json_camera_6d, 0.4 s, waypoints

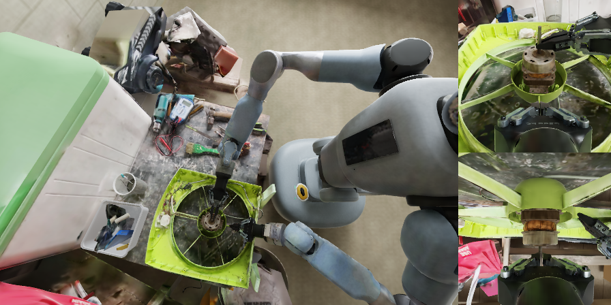R -68 270 737, -23 95 -21, 97 23 -1, 7. L 3 322 800, -80 11 59, 21 -87 44, 3. Camera 928, 0 -27 -96
{"right": {"position": [-0.068, 0.270, 0.737], "rotation": [-0.035, 0.208, 0.977, 0.972, 0.234, -0.015], "gripper": 0.007}, "left": {"position": [0.003, 0.322, 0.800], "rotation": [-0.568, -0.475, -0.672, 0.208, -0.873, 0.442], "gripper": 0.003}}

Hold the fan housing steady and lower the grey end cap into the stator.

{"right": {"position": [-0.070, 0.278, 0.754], "rotation": [-0.035, 0.207, 0.978, 0.972, 0.235, -0.015], "gripper": 0.000}, "left": {"position": [0.003, 0.323, 0.801], "rotation": [-0.562, -0.475, -0.677, 0.217, -0.875, 0.433], "gripper": 0.000}}
